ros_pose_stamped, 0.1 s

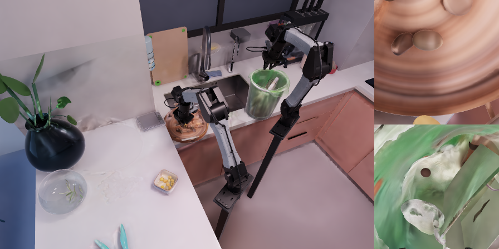R 236 -387 196, 17 -10 -98, -74 -67 -6, 29. L 444 102 -16, 15 -2 -99, -99 -5 -15, 15. Camera -139 727 969, 43 -49 -76, -75 -66 0
right_pose: {position: {x: 0.2359, y: -0.3871, z: 0.1958}, orientation: {x: 0.909, y: -0.406, z: 0.097, w: 0.013}}
right_gripper: {position: 0.0292}
left_pose: {position: {x: 0.4436, y: 0.1024, z: -0.0163}, orientation: {x: -0.721, y: 0.689, z: -0.061, w: 0.045}}
left_gripper: {position: 0.0155}

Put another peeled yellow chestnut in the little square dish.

right_pose: {position: {x: 0.2359, y: -0.3870, z: 0.1959}, orientation: {x: 0.909, y: -0.406, z: 0.097, w: 0.013}}
right_gripper: {position: 0.0288}
left_pose: {position: {x: 0.4061, y: 0.1582, z: 0.0474}, orientation: {x: -0.840, y: 0.531, z: -0.087, w: 0.066}}
left_gripper: {position: 0.0108}
